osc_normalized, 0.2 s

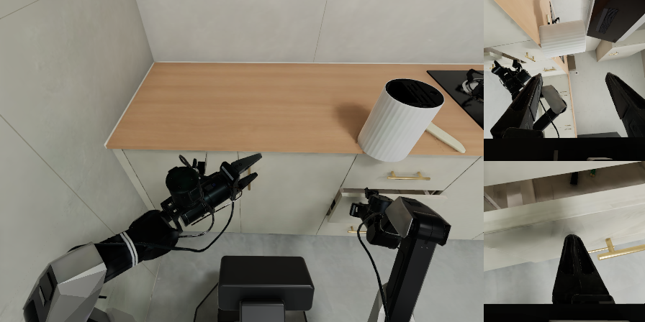R 433 -447 -74, 79 -21 -58, -25 -97 1, 0. L 291 -5 330, 61 -79 0, -11 -8 99, 74. Camera -64 20 753, 66 1 -75, 0 -100 -1

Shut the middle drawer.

[0.047, -0.003, 0.000, 0.001, -0.026, -0.007, 1.00, 0.000, 0.000, 0.000, 0.000, 0.000, 0.000, -0.41]
